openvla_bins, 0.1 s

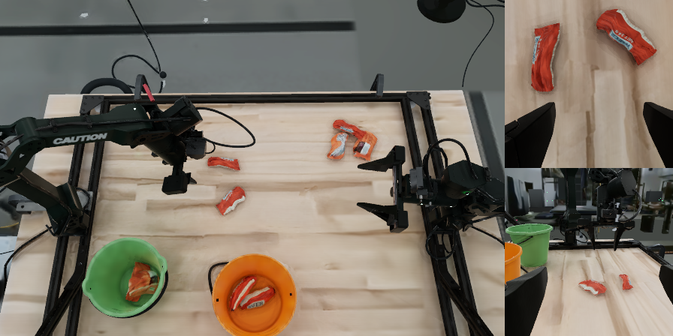R 233 38 891, -100 -9 2, 9 -93 37, 80. L -140 2 1020, 39 41 83, -5 91 -42, 61. Camera 1040, 0 -39 -92

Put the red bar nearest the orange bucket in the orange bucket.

128 128 128 128 128 128 255 131 125 136 128 131 129 197
